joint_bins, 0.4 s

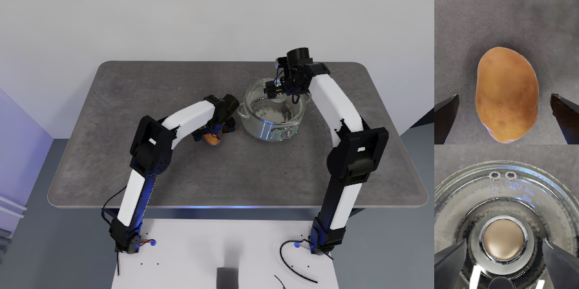R joints 12 110 106 -50 0 0, 494 -203 194, 55 10 -83, 19 -98 1, 69. L joints -38 128 107 -57 -16 -56, 404 47 46, 28 11 -95, 32 -95 -1, 88. Camera -133 31 834, 53 -1 -85, 0 -100 1

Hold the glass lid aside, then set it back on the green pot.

128 132 128 132 128 128 197 129 131 124 135 128 129 255
